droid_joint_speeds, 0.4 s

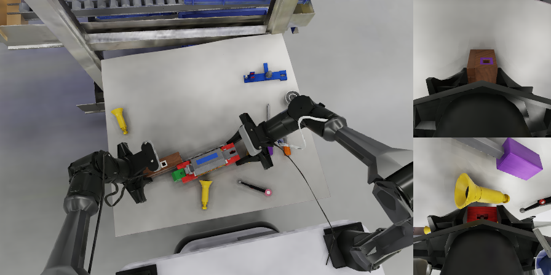R joints 16 113 -70 55 61 -116, 305 -35 22, -15 70 -70, -98 -20 1, 50. L joints -2 95 -56 -19 54 87, 294 228 16, 4 -27 -96, 98 20 -1, 32. Camera 161 84 750, 27 -6 -96, -19 -98 1

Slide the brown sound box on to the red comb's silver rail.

[0.00, 0.00, 0.00, 0.00, 0.00, 0.00, 0.91, -0.06, 0.01, -0.03, 0.02, -0.01, -0.07, 1.00]
